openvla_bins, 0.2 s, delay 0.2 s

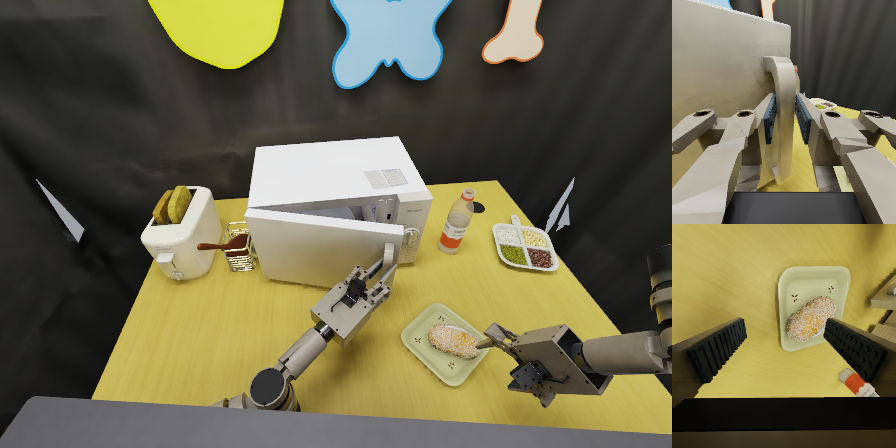R 302 268 549, -19 47 86, -56 -77 30, 76. L 106 92 609, 67 -52 52, 74 47 -48, 20. Base. Head 3 45. Camera 673, -2 -71 -71

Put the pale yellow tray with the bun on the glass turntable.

128 128 128 128 128 128 255 124 134 122 129 134 134 56 128 128 128 128 128
